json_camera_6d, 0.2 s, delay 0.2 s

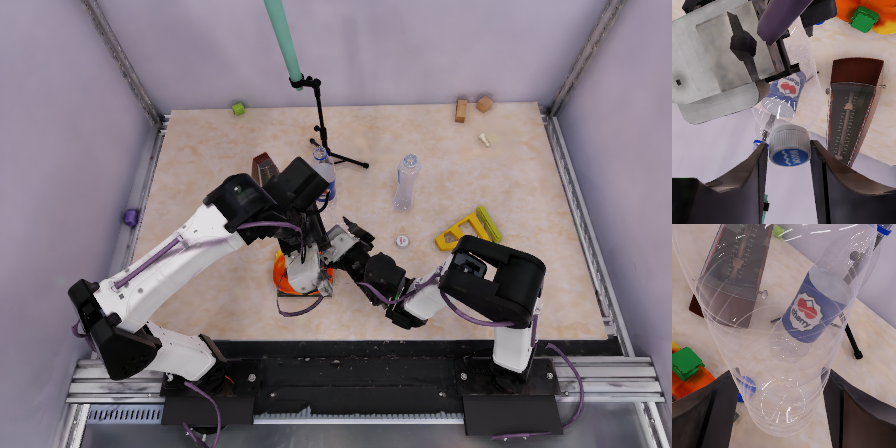R -2 14 955, -57 -70 42, 73 -67 -14, 58. L -53 -11 823, 29 18 94, -90 38 20, 30. Camera 966, -3 -49 -87
{"right": {"position": [-0.002, 0.014, 0.955], "rotation": [-0.382, -0.228, -0.896, 0.726, -0.674, -0.138], "gripper": 0.058}, "left": {"position": [-0.053, -0.011, 0.823], "rotation": [0.324, 0.906, -0.274, -0.901, 0.384, 0.204], "gripper": 0.030}}

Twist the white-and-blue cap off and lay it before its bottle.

{"right": {"position": [-0.002, 0.014, 0.955], "rotation": [-0.384, -0.229, -0.894, 0.726, -0.674, -0.139], "gripper": 0.018}, "left": {"position": [-0.052, -0.011, 0.823], "rotation": [0.501, 0.804, -0.319, -0.812, 0.564, 0.147], "gripper": 0.000}}
